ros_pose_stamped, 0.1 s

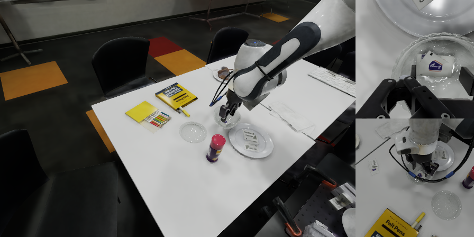R 556 -35 41, 0 0 -100, -8 100 0, 63. Camera 249 528 618, 53 -45 -72, -59 -80 7
pose: {position: {x: 0.5557, y: -0.0353, z: 0.0414}, orientation: {x: -0.042, y: 0.999, z: -0.001, w: 0.001}}
gripper: {position: 0.0633}

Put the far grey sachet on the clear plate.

pose: {position: {x: 0.5556, y: -0.0353, z: 0.0444}, orientation: {x: -0.042, y: 0.999, z: -0.001, w: 0.001}}
gripper: {position: 0.0705}
